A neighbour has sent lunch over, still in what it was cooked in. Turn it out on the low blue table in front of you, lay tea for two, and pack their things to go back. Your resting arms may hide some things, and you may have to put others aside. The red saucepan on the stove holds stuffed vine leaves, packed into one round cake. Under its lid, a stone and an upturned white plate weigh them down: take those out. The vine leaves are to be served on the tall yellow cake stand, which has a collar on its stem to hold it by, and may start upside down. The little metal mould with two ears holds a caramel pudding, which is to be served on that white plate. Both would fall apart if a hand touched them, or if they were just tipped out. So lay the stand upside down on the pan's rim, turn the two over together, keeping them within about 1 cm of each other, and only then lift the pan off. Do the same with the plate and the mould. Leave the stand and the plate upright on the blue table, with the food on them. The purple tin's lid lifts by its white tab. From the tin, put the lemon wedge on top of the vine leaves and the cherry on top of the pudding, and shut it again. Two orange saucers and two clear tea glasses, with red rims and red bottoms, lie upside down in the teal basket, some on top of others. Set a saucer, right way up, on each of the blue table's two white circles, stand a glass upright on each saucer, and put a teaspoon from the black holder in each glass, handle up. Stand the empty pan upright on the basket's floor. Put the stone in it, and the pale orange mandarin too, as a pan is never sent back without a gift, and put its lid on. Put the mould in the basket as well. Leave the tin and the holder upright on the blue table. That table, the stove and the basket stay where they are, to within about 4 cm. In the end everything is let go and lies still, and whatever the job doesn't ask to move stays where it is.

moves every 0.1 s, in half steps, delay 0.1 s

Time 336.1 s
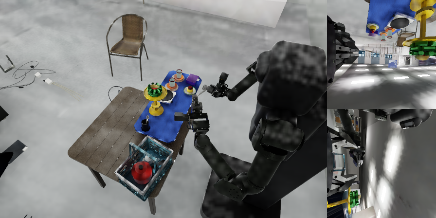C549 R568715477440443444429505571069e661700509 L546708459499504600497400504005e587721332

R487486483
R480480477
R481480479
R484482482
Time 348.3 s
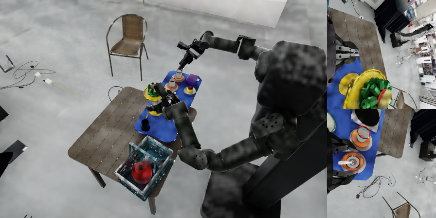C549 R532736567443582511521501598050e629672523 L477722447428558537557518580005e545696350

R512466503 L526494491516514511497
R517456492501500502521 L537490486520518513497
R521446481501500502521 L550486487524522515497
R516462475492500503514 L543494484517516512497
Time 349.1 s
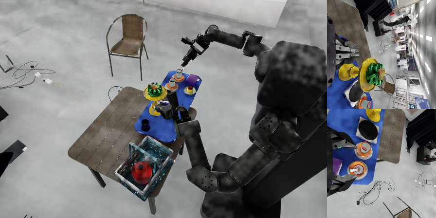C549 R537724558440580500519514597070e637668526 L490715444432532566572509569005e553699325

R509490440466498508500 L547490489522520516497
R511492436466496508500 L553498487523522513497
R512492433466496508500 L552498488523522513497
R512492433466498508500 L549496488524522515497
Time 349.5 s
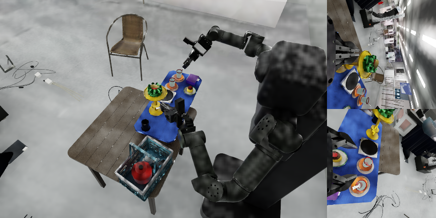C549 R538722544435573479514539591070e641669526 L500710443441510580581507559005e559700317

R512492433466498508500 L549500488524522515497
R511492436466496508500 L547500486524522515497
R510492434466496508500 L549500488524522515497
R510492434466496508500e520526493 L547498489524520515497
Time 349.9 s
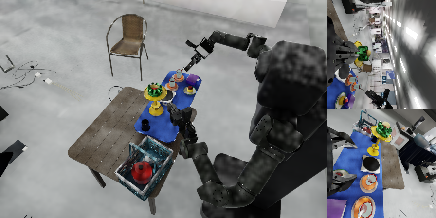C549 R539720529432561460509562578070e645672526 L510707441456487589589508545005e564702313

R512494433466496508500e518530491 L547496492524520515497
R508492428463496508500 L547494492525522513497
R508494428463496508500 L545492493525522513497
R508494428464496510500 L542494493523520513497
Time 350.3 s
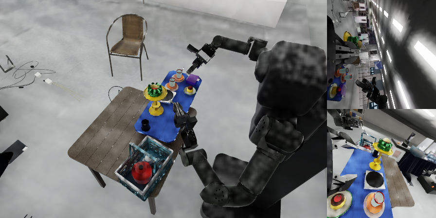C549 R540718517430546446503578563070e648677524 L518704439471469590594510534005e567706316

R511494429466496508500 L541492494521520514497
R511494429465496507500 L535494496520516513497
R508494428463496508500 L529494498517514509497e514524535
R508494428463496508500 L523494497513512507497
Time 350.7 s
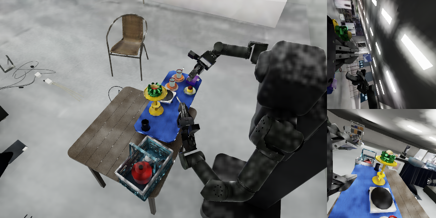C549 R542715502429526435496591541070e652682522 L527702438487453587596515523005e569710322

R510494427464496510500 L516492495512508506497
R508492428464496510500 L515494496512508506497
R510492427463496508500 L517494499510508507497
R509492430465496507500 L518496501510508507497
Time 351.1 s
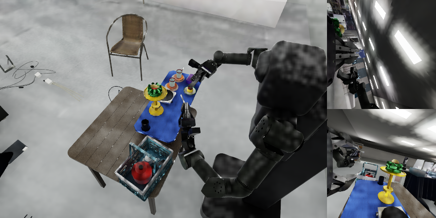C549 R543713488430504429489598516070e654689518 L531700436496445583597519517005e570713327

R509492433466496508500 L517494499510510507497
R504492439470496507500 L513496500508508504497
R502494446475496507500 L510496500505506504497
R497492457481498505500 L506498501
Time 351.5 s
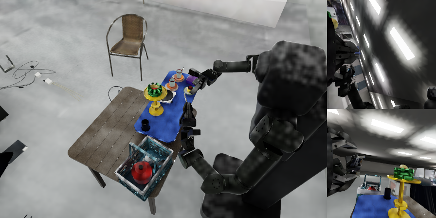C549 R544711473433482428482598492070e654697513 L534699436503439580597522512005e570714331

R495494464484498502500
R491494472491498502500
R489494476
R487492483
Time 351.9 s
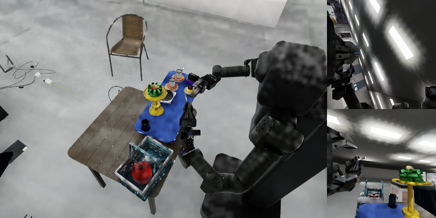C549 R543710467434476429481597485070e653700509 L534698436504439579597522512005e570714331

R488492484
R493494490
R494494492e497510490
R493496490e497512490
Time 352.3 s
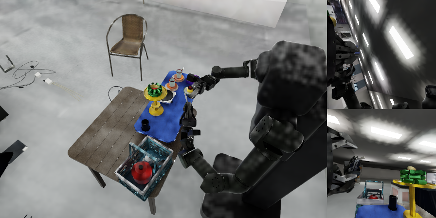C549 R541709465434476429481597485070e651702508 L534699436504439579597522512005e570714331

R493496490
R491498492
R490496490
R491494492
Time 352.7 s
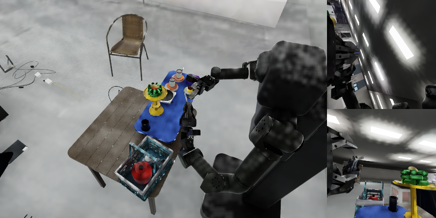C549 R539708463434476429481597485070e651703507 L534699436504439579597522512005e570714331

R496496495
hold
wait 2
R495494496
R492492493503502500500
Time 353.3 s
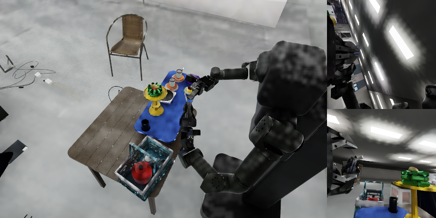C549 R539708462434476429481597485070e650703507 L534699436504439579597522512005e570714332

R482482483507502502500
R477474477510504503500
R477474477510502503500
R483478481507502502500
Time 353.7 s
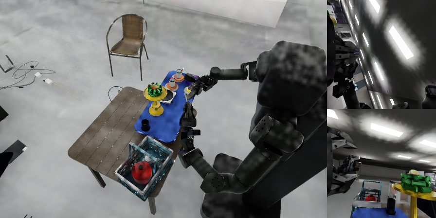C549 R535705459433480429480598491070e649704506 L534699436504439579597522512005e570714332

R483484485
R489486486503500500500
R489488488506500501500
R489488488
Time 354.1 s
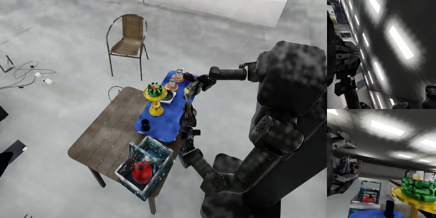C549 R532702456432482429480598495070e647705505 L534699436504439579597522512005e570714332

R493494490
R494496492
R491494492503500500500
R491494492
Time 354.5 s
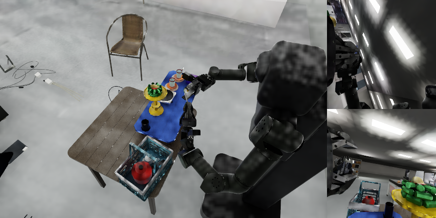C549 R531701454432483429480598496070e646705505 L534699436504439579597522512005e570714332

R492494493
R494498495
R496500498500502500460
R497500500500502500460
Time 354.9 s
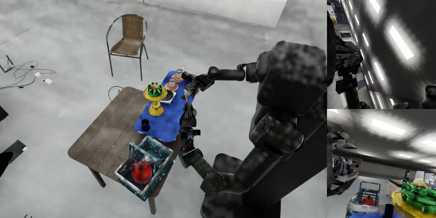C549 R529700453432483429479598496065e644705505 L534699436504439579597522512005e570714332

R500502500500500500460
R500500500500500500460
R501500502500500500471
R500500500500500500487
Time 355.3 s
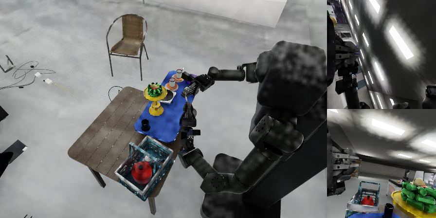C549 R529701453432483429479598496012e645705504 L534698436504439579597522512005e570714332

R500498500500500500492
R501498502500500500492
R501498502500500500492
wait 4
L500502500500500500530
L500502500500500500530
L500500500502500499523
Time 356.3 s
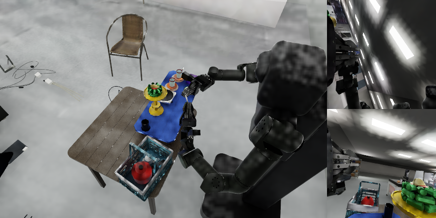C549 R529700453432483429479598496009e645705504 L534699436504440580597522512019e570714332

L503498500502500499506
L503496500
L502496499
L502498499
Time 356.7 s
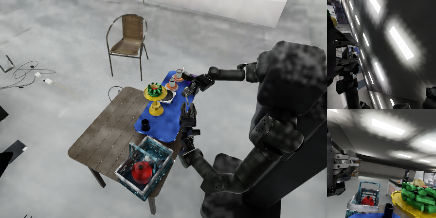C549 R529700453432483429479598496009e645705504 L534699436504439579597522512033e570714332

hold
L502498499
L502500493
L502504489
R499502506504500499492 L500512480
R498502511507502500492 L499518476
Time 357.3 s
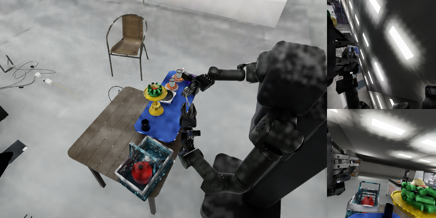C549 R529701453432484429480598497009e645705505 L534700435504439579597522512033e570714331

R496504528516506498492 L499518476
R496506541522508496492 L500516477
R497508558529510495492 L500514480
R494508565534510495492 L499514483
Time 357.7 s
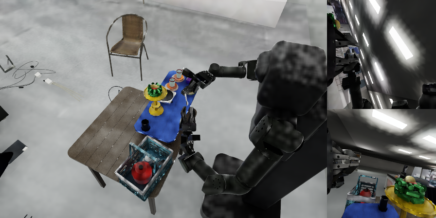C549 R529703459429494430483598510009e646702508 L534703431504439579597522512033e571714330

R493506570535512493492 L501512484
R495506569535512493492 L501512484
R495508569536510495492 L501510484
R495508569536510495492 L501510484
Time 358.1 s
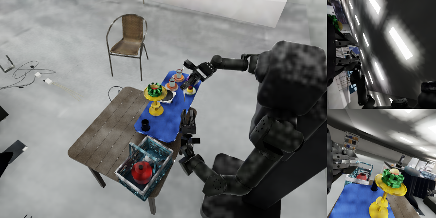C549 R528706473424515437490593535009e649694514 L534705428504439579597522512033e571715329

R493506570535512493492 L499510486
R495506569535512493492 L499510486
R495506569536512495492 L500506490e513506500
R495506569536510495492 L501502494e514508502
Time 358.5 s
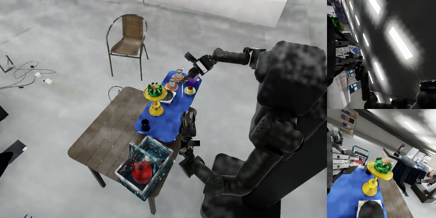C549 R527709490420536452499579561009e650687519 L534707425504440580597522511033e572715329

R495506569535510493492
R495508569535512493492
R495508569535512493492
R495508566535510493492
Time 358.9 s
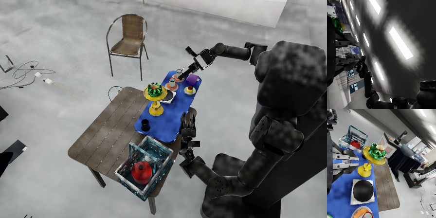C549 R526712504419551470509561579009e650682522 L534707425504439579597521512033e573715329

R495508566535510493492
R495508569535512493492
R495508566535512493492
R496506564532510493492
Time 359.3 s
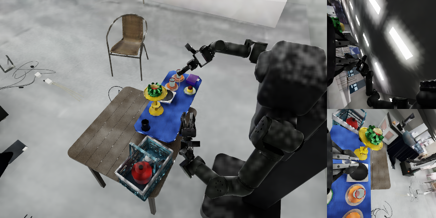C549 R526714517420559489517541590009e649680523 L534707425504439579597522512033e573715329

R496506554528508494492
R496504548525508496492
R497504535520506497492 Le511506504
R496504531518504497492 Le511506504
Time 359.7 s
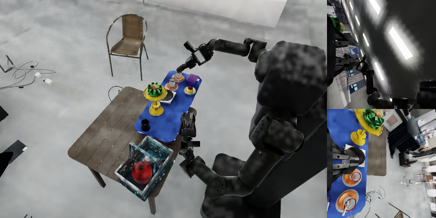C549 R526715529423563506524521595009e647678524 L534707425504439579597522512033e574716329

R497504525513504497492
R496502521510504497492
R496502518510504497492
R497502515510502500492
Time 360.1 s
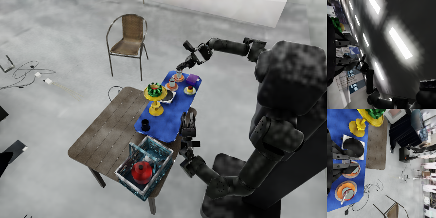C549 R526716535425564515528511595009e646678524 L534707425504439579597522512033e575716329

R496502505
R498502504504502499492e494508495
R497502510506502498492
R496502508504502499492
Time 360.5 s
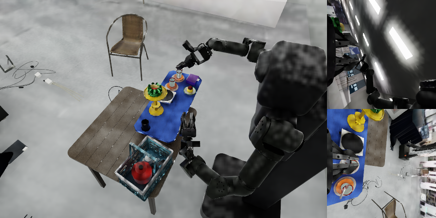C549 R525716537425564519529505595009e645678524 L534707425504439579597522512033e575716329

R497500510504502499492
R497502510507502500492
R496502505
R496500498
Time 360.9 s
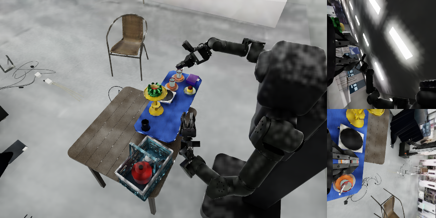C549 R525717540426563523531501595010e645678523 L534707425504439579597522512033e575716329

R496498495
R496498495
R498498497
R496498495
R496500495
R496500495
R498500497
R498498497
R498498497
R498500497
R498500497
R498500497
R498498497
R498498497
R498500497
R498500497
R498500497
R498500497
R498500497
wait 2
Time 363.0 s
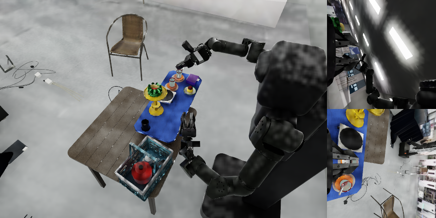C549 R525717540426563523531501595010e644679523 L534707425504439579597522512033e575716329

hold
R492500499
R484504502
R470512507
R459518516
R460530513
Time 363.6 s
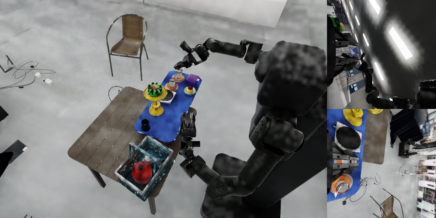C549 R519719541426563523530501595010e640680522 L534707425504439579597522512033e575716329

R468538511
R482544506
R492544503
R498540501
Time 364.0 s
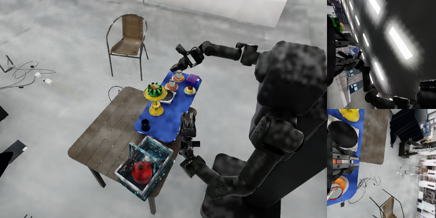C549 R515726543426563523531501595010e635683520 L534707425504439579597522512033e575716329

R502540499
R502532499
R502530499
R503524500
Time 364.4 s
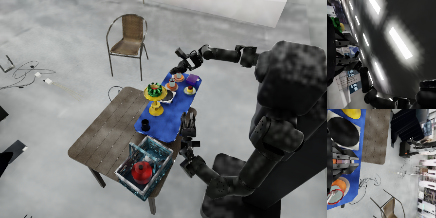C549 R514732543426563523531501595010e634685519 L534707425504439579597522512033e575716329

R503524500
R503516500
R502514499
R502514499
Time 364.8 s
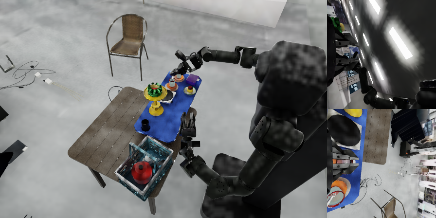C549 R514735543426563523531501595010e634686518 L534707425504439579597522512033e575716329

R502516499
R503518500
R503518500
R503514500
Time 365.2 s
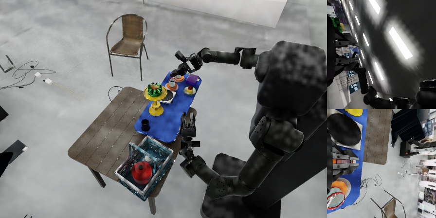C549 R514738543426563523531501595010e634687518 L534707425504439579597522512033e575716329

R502508499
hold
hold
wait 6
R501500502500500500540
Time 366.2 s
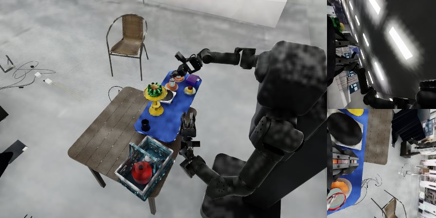C549 R515739543426563523531501595010e634687518 L534707425504439579597522512033e575716329

R501500502500500500540
R501500502500500500534
R500500500500500500515
hold
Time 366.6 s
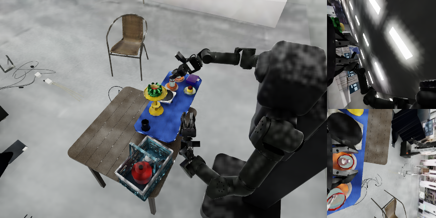C549 R515739543426563523531501595047e634687518 L534707425504439579597522512033e575716329

hold
hold
hold
R504492499
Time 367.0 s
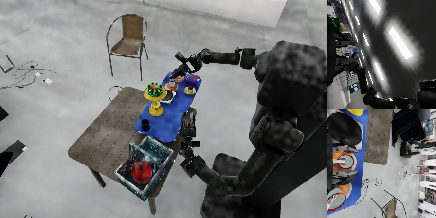C549 R515739543426563523531501595050e634687518 L534707425504439579597522512033e575716329

R509486498
R519468498
R525456496
R537436492502500499521
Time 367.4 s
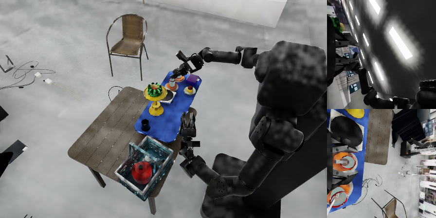C549 R517735542426563523531501595050e637685519 L534707425504439579597522512033e575716329

R546426488502500499521
R546424490501500502514
R543432490
R532452493
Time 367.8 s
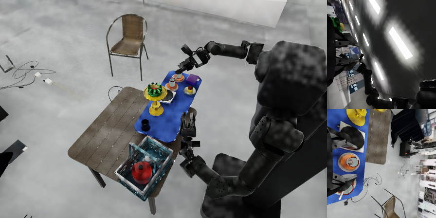C549 R527720539426563523531501595070e645680523 L534707425504439579597522512033e575716329

R522468496
R513486497
R506494501
hold
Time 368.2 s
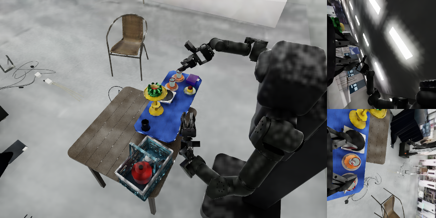C549 R529716538426563523531501595070e649677524 L534707425504439579597522512033e575716329

hold
hold
hold
hold
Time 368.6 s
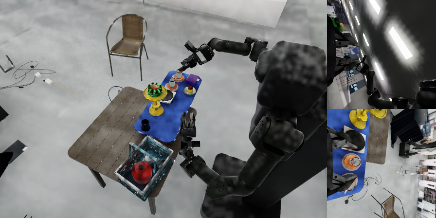C549 R529716538426563523531501595070e649677524 L534707425504439579597522512033e575716329

hold
hold
hold
hold
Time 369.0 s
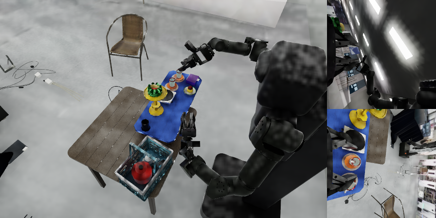C549 R529716538426563523531501595070e649677524 L534707425504439579597522512033e575716329

hold
hold
hold
hold
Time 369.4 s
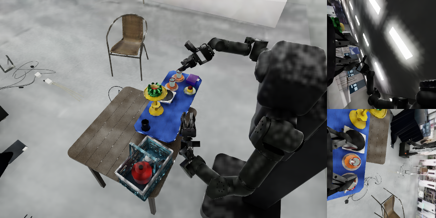C549 R529716538426563523531501595070e649677524 L534707425504439579597522512033e575716329

done
